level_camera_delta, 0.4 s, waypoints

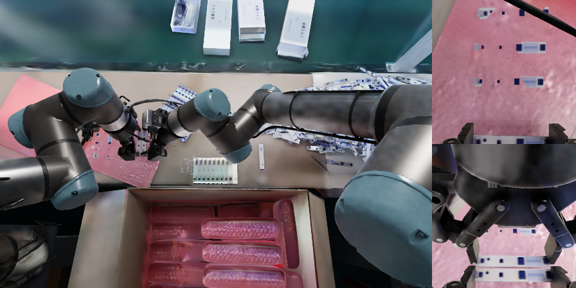R -223 710 254, -71 70 -4, -5 0 100, 80. L -248 710 253, 0 100 0, -5 0 100, 80. Camera 745, -1 94 33, 100 1 0

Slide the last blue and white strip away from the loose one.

R506508494500500500491 L481516494500500501491
